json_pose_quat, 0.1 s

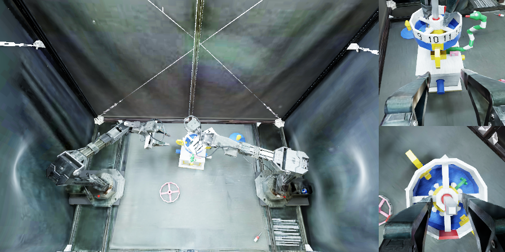R 190 -15 246, 36 34 -87, 70 -71 1, 39. L 199 123 242, -13 -90 -42, -99 13 1, 42. Camera -230 48 1236, 46 -3 -89, 0 -100 3
{"right": {"position": [0.190, -0.015, 0.246], "rotation": [0.094, -0.894, -0.366, -0.239], "gripper": 0.039}, "left": {"position": [0.199, 0.123, 0.242], "rotation": [0.409, 0.557, -0.632, 0.350], "gripper": 0.042}}

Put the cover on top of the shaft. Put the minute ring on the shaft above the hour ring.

{"right": {"position": [0.190, -0.015, 0.252], "rotation": [0.095, -0.895, -0.366, -0.238], "gripper": 0.044}, "left": {"position": [0.168, 0.124, 0.230], "rotation": [0.387, 0.552, -0.662, 0.329], "gripper": 0.044}}
